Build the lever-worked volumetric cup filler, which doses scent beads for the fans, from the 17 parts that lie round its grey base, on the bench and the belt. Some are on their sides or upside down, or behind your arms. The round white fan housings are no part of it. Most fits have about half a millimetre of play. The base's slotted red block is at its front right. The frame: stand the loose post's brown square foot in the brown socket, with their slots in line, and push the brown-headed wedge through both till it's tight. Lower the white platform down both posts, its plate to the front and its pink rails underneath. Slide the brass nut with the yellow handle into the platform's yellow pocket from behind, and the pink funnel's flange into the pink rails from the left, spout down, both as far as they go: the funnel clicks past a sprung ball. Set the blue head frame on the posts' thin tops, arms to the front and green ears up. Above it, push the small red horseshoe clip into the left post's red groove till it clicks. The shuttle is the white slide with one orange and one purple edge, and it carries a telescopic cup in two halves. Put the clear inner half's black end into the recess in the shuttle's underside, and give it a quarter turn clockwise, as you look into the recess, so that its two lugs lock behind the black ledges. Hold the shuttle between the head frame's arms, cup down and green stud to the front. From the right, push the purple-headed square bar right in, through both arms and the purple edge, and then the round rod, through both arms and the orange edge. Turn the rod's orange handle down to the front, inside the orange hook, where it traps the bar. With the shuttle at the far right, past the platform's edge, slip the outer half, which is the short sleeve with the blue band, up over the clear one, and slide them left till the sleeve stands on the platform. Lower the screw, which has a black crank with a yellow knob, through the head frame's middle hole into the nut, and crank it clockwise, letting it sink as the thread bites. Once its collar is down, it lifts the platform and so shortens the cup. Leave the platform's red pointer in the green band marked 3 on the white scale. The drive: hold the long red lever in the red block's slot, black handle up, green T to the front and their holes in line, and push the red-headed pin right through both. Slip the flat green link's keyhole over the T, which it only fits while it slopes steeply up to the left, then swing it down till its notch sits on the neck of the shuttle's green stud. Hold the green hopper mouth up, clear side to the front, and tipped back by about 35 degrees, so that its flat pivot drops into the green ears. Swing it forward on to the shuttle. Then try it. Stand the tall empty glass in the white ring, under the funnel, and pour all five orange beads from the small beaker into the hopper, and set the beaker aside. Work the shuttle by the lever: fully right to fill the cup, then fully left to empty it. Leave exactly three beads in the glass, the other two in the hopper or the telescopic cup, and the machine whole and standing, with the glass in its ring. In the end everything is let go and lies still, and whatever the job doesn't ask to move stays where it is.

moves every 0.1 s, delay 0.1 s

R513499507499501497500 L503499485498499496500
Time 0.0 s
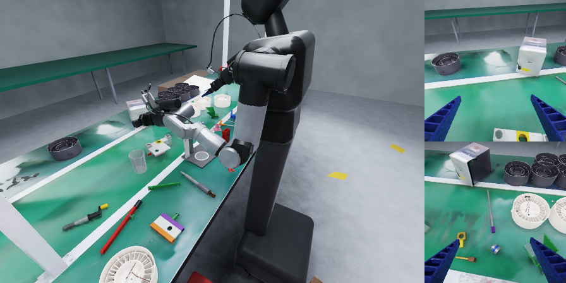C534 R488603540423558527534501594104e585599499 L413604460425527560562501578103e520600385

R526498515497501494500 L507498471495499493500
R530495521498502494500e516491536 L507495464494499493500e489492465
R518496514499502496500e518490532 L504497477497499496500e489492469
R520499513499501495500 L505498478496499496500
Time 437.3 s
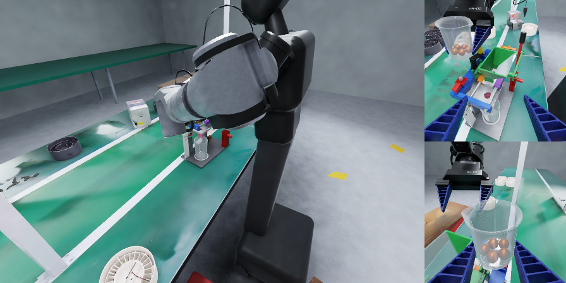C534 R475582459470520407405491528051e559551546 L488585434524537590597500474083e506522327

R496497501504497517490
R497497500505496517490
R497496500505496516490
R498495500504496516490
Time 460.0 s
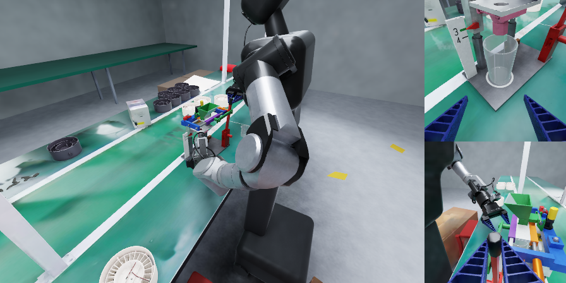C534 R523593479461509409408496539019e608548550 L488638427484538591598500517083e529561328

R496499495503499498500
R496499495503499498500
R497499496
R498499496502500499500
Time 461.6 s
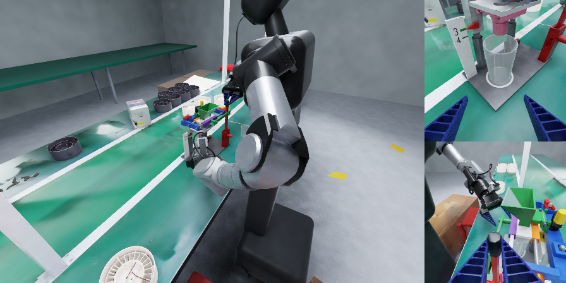C534 R518593472463528411408501539019e602541553 L488638427484538591598500517083e529561328

R496500495503499498500
R497500496
R497500496502500499500
R496500495503500498500
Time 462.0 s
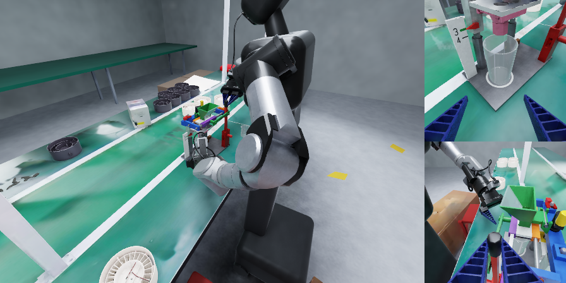C534 R516593471464532412408502539019e599540554 L488638427484538591598500517083e529561328

R497500494503499498500
R497501494503500499500
R497500495
R497500496502499499500
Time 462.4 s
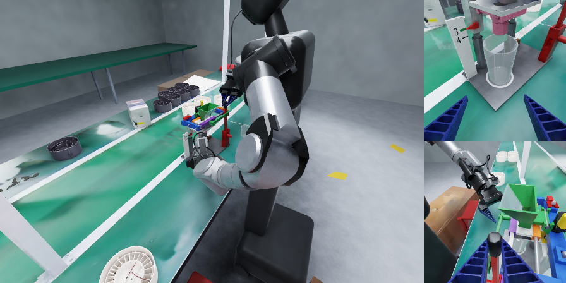C534 R515593469465537414408503539019e596539554 L488638427484538591598500517083e529561328

R496501495503499498500
R496501495503500498500
R496501495502500498500
R498501495502499499500
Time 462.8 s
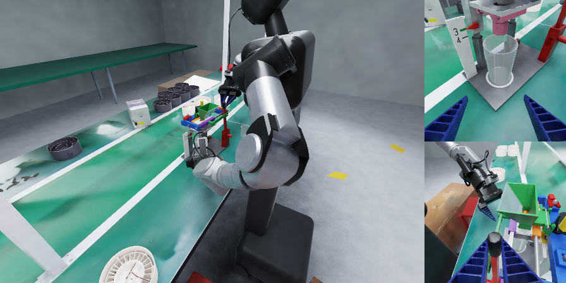C534 R513594467466541415408505539019e593537555 L488638427484538591598500517083e529561328

R498501495502499499500
R497501495503500498500
R496501495503500498500
R497501494503499498500
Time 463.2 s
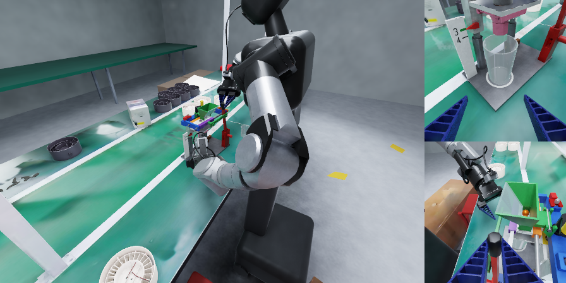C534 R512594465467546417408506540019e588536555 L488638427484538591598500517083e529561328

R497501495
R498501495502499499500
R496502495502500498500
R496502495503500498500
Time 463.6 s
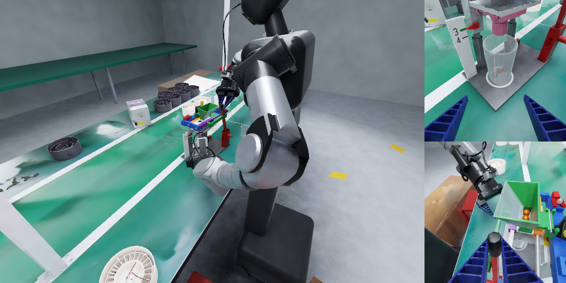C534 R511595463469549419408507539019e584535555 L488638427484538591598500517083e529561328

R497502495503500498500
R498501495
R500500500
R500500500
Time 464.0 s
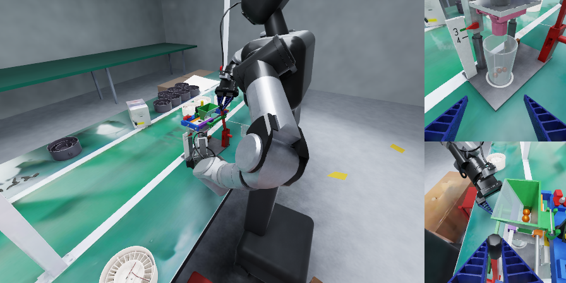C534 R510595463470552420409508540019e582533555 L488638427484538591598500517083e529561328

hold
hold
hold
R499500500500500500515
R499500500500500500515
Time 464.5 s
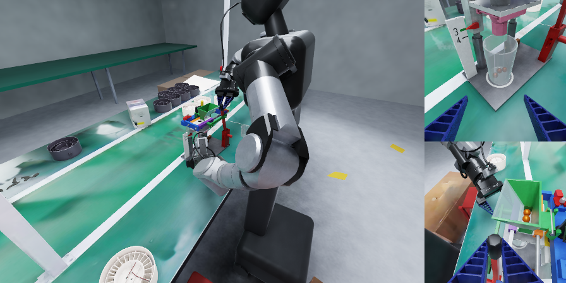C534 R510595463470552420409508540022e582533555 L488638427484538591598500517083e529561328

R499500500500500500509
hold
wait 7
R504495508
R507490516
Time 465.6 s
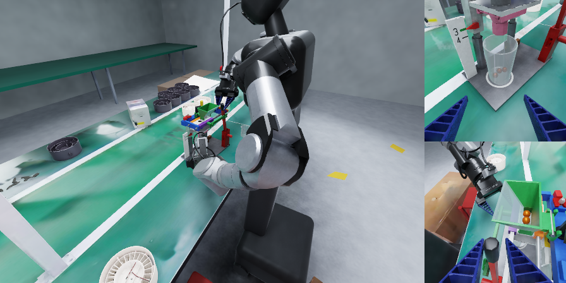C534 R510595463470552420408508539033e582533555 L488638427484538591598500517083e529561328

R506488520
R506488519
R506488520
R506488521
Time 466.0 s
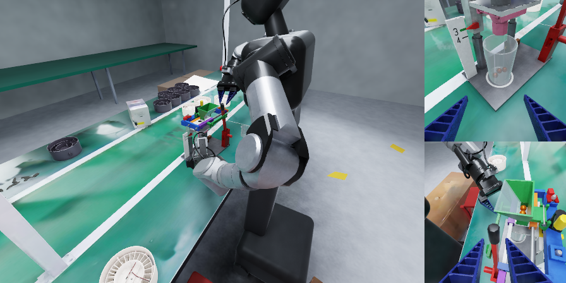C534 R514590470471552420408508539033e589529555 L488638427484538591598500517083e529561328

R503493513
R500498505
hold
hold
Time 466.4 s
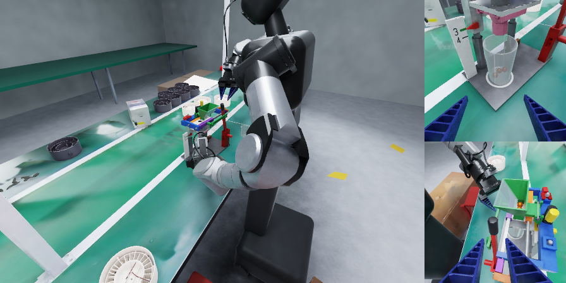C534 R515587474470552420408508539033e593527555 L488638427484538591598500517083e529561328

hold
hold
hold
hold
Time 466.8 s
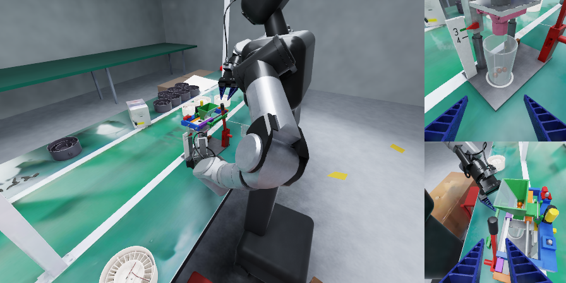C534 R515587475470552420409508540033e593527555 L488638427484538591598500517083e529561328

hold
hold
hold
hold
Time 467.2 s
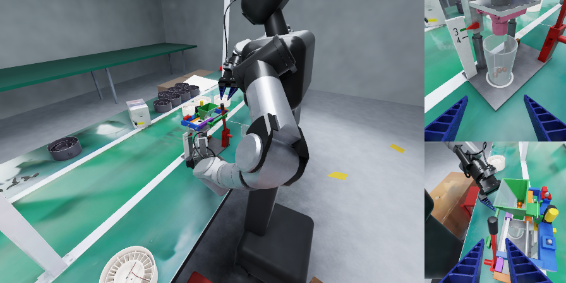C534 R515587475470552420409508540033e593527555 L488638427484538591598500517083e529561328

hold
hold
hold
hold
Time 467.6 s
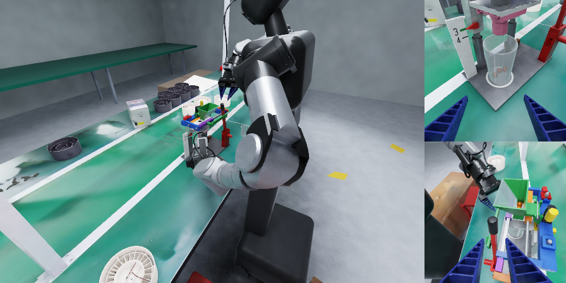C534 R515587475470552420409508540033e593527555 L488638427484538591598500517083e529561328

done
